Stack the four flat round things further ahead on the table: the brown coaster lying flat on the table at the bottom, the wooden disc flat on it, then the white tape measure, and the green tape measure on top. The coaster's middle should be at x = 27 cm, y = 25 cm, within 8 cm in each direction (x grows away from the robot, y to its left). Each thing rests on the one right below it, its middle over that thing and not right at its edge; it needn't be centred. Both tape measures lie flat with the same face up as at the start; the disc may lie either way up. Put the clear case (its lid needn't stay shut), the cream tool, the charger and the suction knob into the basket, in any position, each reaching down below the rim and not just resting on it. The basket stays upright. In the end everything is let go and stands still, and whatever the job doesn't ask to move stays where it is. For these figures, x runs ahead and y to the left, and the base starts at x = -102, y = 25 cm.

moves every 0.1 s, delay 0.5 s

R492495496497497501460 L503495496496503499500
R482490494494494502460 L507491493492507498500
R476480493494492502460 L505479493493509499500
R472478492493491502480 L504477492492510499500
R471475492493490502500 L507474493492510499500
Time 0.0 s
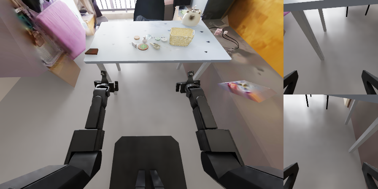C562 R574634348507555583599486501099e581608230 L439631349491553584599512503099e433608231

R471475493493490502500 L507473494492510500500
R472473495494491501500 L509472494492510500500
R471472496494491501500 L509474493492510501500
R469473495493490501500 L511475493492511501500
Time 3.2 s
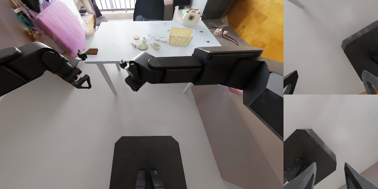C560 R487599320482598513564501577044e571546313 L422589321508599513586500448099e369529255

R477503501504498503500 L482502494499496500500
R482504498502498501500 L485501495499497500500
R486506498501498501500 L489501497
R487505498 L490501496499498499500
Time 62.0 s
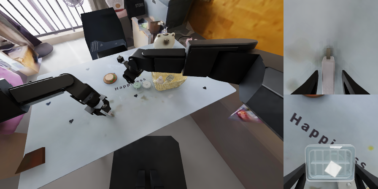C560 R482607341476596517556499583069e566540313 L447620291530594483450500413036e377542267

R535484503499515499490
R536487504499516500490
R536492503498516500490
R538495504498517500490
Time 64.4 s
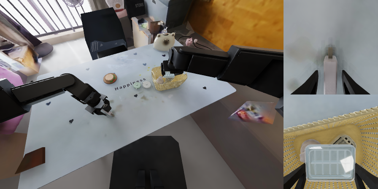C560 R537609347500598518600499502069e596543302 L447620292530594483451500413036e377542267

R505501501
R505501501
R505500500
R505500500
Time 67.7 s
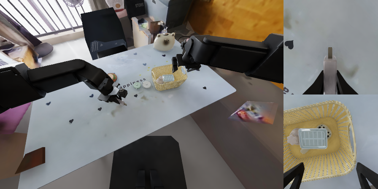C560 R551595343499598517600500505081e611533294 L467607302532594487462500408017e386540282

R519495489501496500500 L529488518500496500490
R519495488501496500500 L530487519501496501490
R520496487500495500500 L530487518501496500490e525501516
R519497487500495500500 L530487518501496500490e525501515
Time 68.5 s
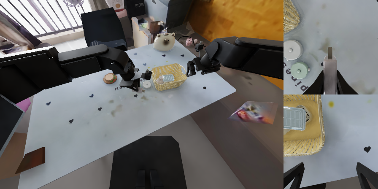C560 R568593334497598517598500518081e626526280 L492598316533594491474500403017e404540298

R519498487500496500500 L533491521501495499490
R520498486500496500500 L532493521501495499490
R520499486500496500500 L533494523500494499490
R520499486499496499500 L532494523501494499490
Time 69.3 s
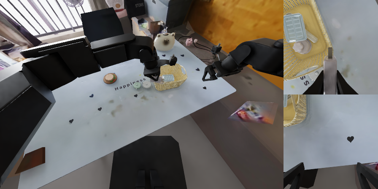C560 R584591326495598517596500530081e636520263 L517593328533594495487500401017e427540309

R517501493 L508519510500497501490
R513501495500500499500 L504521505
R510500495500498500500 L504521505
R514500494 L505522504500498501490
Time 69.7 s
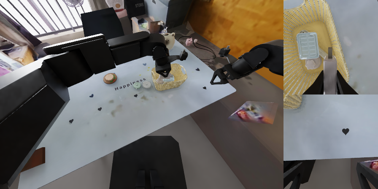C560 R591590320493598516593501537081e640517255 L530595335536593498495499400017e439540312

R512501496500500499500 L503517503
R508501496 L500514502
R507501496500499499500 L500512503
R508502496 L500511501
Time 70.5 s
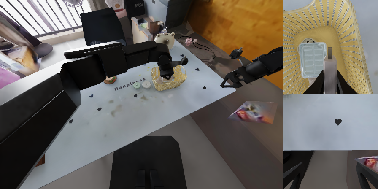C560 R600589316493598516591500541081e642514246 L536607341535594500499500400017e449544312

R505501498 L499509500
R503502498 L499505500
R502502499
R502502499
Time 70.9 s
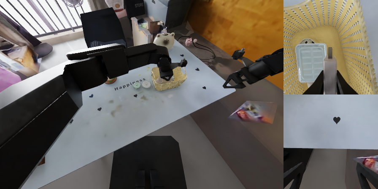C560 R602589315492598516591500542081e643514245 L536610341535594500499500400017e450546311

R502502499
R502502499
R502501499
hold
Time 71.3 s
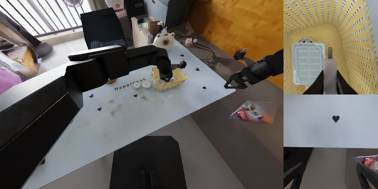C560 R602589315492598516591500543081e643513244 L536612341535594500500500400017e451546311

hold
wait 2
L500500501500500500514
L500500501500500500513
L500500501500500500512
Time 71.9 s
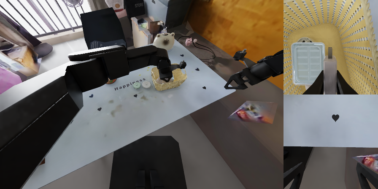C560 R603589314493599515591500542081e643513243 L536613341535594500499500400017e451546311

hold
hold
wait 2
L500486500
L499472500
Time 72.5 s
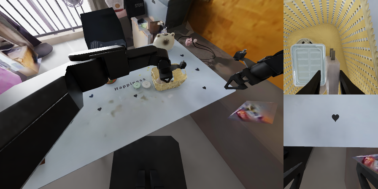C560 R603589314493599515591500542081e643513243 L536613340535594500499500400029e451546311

L494462500
L486460503501499498500
L474471503500497498500
L470477501500498498500
L467482499500498498500
L468482500501498498500e463499493
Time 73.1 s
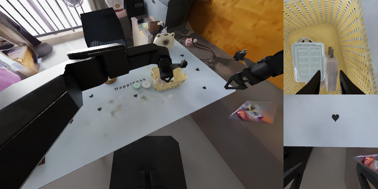C560 R603589314493599515591500542081e643513243 L535608340533595499499500400029e450545312

L467486499
L468491499500498497500
L467503498499497498500
L469509497499498498500
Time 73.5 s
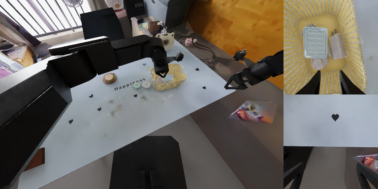C560 R603589314493599515591500542081e643513243 L525600341532595500502500400029e439541311

L482508496
L487510498
L490511498501499499500
L487515498
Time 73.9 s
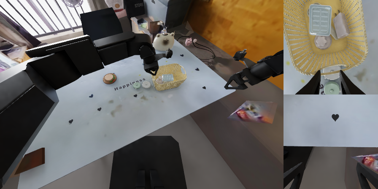C560 R603589314493599515591500542081e643513243 L512597342533595503505501400029e427540309

L487512498
L490509499
L491509499
L491510499
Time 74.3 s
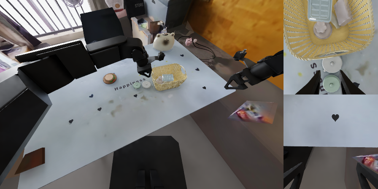C560 R603589314493599515591500542081e643513243 L506601341534594503506501400029e421542306

L490510500
L489510500
L489510500
L489510500
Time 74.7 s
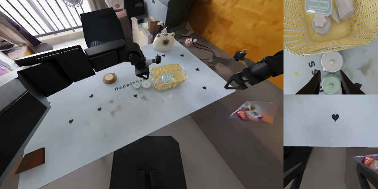C560 R603589314493599515591500542081e643513243 L503604341535594503506501400029e419544305

L491508500
L493505500
L493504500
L494503500
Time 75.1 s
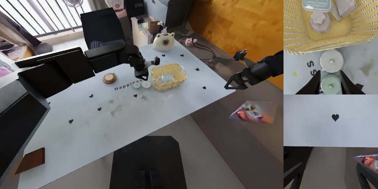C560 R603589314493599515591500542081e643513243 L502607341535594503506501400029e418545304

L494503500
L494503500
L495503500
L498502500
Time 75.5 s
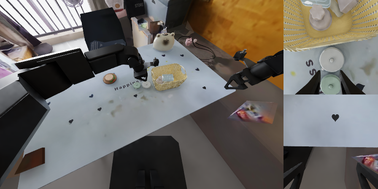C560 R603589314493599515591500542081e643513243 L501608341535594503506501400029e418545304

hold
hold
hold
L502508500500499500540
L505516499499499500540
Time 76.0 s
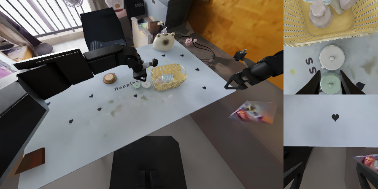C560 R603589314493599515591500542081e643513243 L500609341534594503507501400029e417546303

L508521496499500500533
L510519496499501500514
L512514496499501499505
L509510499
L507508498
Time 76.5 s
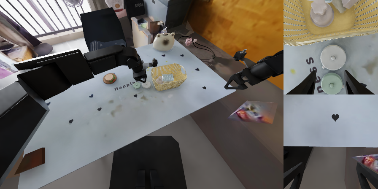C560 R603589314493599515591500542081e643513243 L499611341534594504508501400053e417546303

L507508499
L508507499
L508507498
L507507498
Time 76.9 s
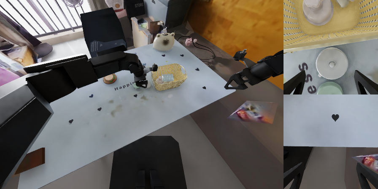C560 R603589314493599515591500542081e643513243 L500618340534594503508500400075e420550303

L507506498
L506503498
L507500498
L507499499
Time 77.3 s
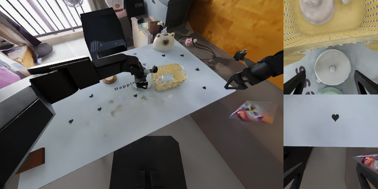C560 R603589314493599515591500542081e643513243 L501621341533594504509501400075e421551303

L506499498
L506499498
L507499498
L506499499
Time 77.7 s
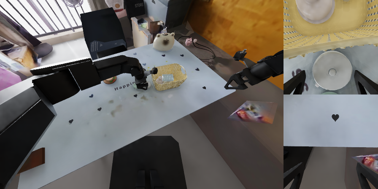C560 R603589314493599515591500542081e643513243 L501623340533594503509500400075e422552303

L504500499
hold
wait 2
L499500500500500500460
L499500500500500500460
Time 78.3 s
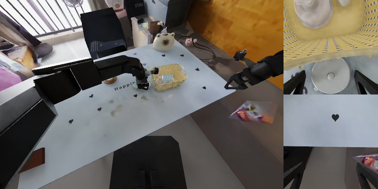C560 R603589314493599515591500542081e643513243 L503623340534594503508500400075e423552303

L499500500500500500472
L499500500500500500480
L500500500500500500480
L500500500500500500480
hold
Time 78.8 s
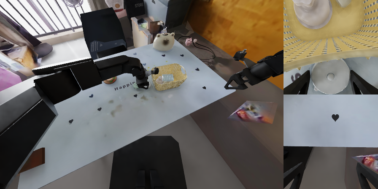C560 R603589314493599515591500542081e643513243 L503623340534594503508500400057e423552303

hold
L500485500
L500469500
L502453502
L502441507503500497490
L501441507503500497490
L499446503502500498490
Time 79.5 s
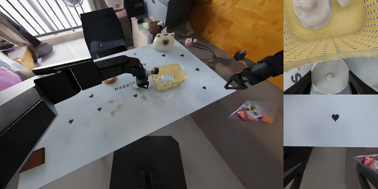C560 R603589314493599515591500542081e643513243 L503623340533594503508500400053e422552303

L487465506e483489496
L475480509502499497490e478494491
L465495512500495498490
L463503511500496499490
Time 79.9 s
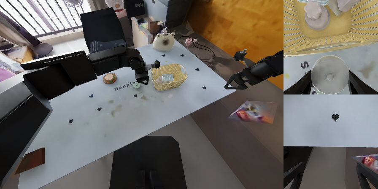C560 R603589314493599515591500542081e643513243 L502608339532595502509499400053e419546304

L467504510500496499490
L464506512500495499490
L462506514501495499490
L461507515500494500490
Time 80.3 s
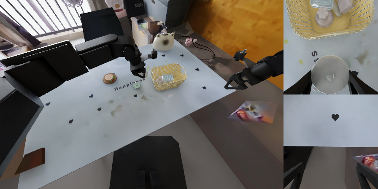C560 R603589314493599515591500542081e643513243 L495598341533594503509501400053e413541303

L462506514500495500490
L462506514501495500490
L461506514501494500490e486504488
L461507514500494500490e487504488
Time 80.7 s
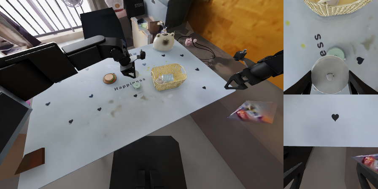C560 R603589314493599515591500542081e643513243 L483600344534594504511500401053e405540298

L463507513500494499490
L461506514501495500490
L460505514501495499490
L461506514500494500490
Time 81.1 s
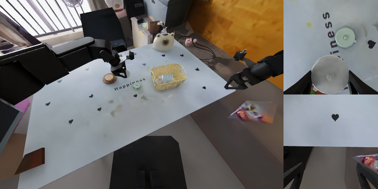C560 R603589314493599515591500542081e643513243 L469604347533594505515500401053e399539294

L473503510500495500490
L478503509501495500490
L480504509501497499490
L478505508500497499490
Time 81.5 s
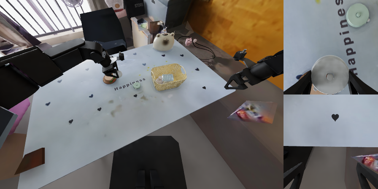C560 R603589314493599515591500542081e643513243 L455608350534594506518500402053e396540291

L481504508500496500490
L488504506501497500490
L493506504
L495506503
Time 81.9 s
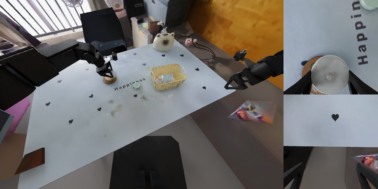C560 R603589314493599515591500542081e643513243 L446610353533594507521500402053e394539290

L496505504
L497504505
L499504504
L501505503
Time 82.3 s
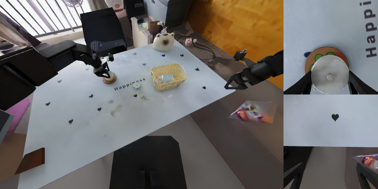C560 R603589314493599515591500542081e643513243 L440613355532594508523500403053e394540290

L502502504
L502499504
L502499503
L503499503
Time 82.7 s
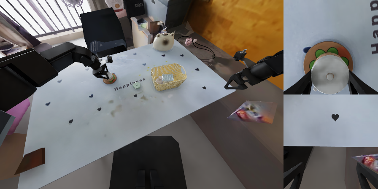C560 R603589314493599515591500542081e643513243 L438616355532594508524500403053e394541290

L503499503
L502499502
L501499502
hold
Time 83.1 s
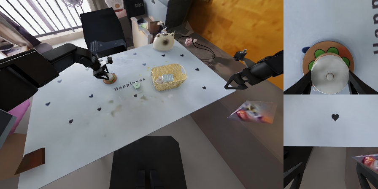C560 R603589314493599515591500542081e643513243 L438617355532594508524500403053e395541290

hold
hold
hold
L500500500500499500521
L500500500500499500521
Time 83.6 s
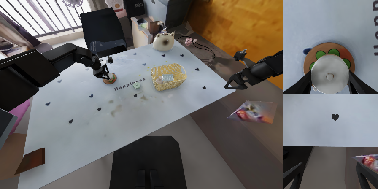C560 R603589314493599515591500542081e643513243 L438617355533594509524500403053e395541290

L501500499500500499517
hold
hold
hold
hold
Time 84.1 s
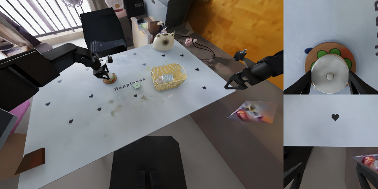C560 R603589314493599515591500542081e643513243 L438617356532594509525501403063e395541290

L502488499
L505476498
L515473495501499500500
L523474495502498500500
L533481489502500499500
L536486487502500499500
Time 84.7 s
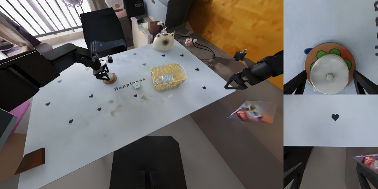C560 R603589314493599515591500542081e643513243 L438617356533594509526500403072e395541290

L535491484501500499500
L535496482500499499500
L536498483500499499500
L539497483500500498500
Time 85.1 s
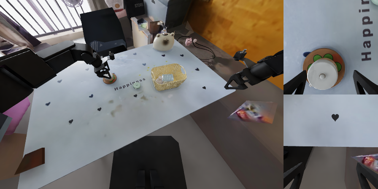C560 R603589314493599515591500542081e643513243 L444609354532594510531499405072e392540288

L543499483500500498500e511519503
L542501483500500498500e513520503
L529501488
L521501491
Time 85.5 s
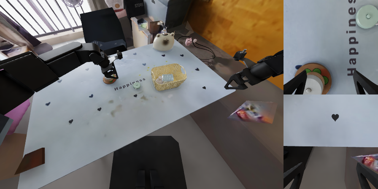C560 R603589314493599515591500542082e643513243 L456607350530594513536501407072e393542287

L518501494501499501500
L522503491
L521503490500502499500
L514503493
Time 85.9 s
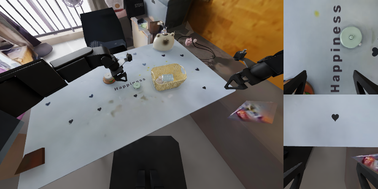C560 R603589314493599515591500542082e643513243 L470607344532594513539499408072e396548288

L511503494501500501500
L512503495
L513502493
L510503495
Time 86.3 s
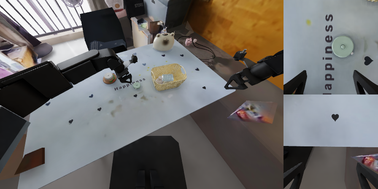C560 R603589314493599515591500542082e643513243 L476608342532594514541499409072e398551289

L509503494500500501500
L510503494
L509502494
L505502496
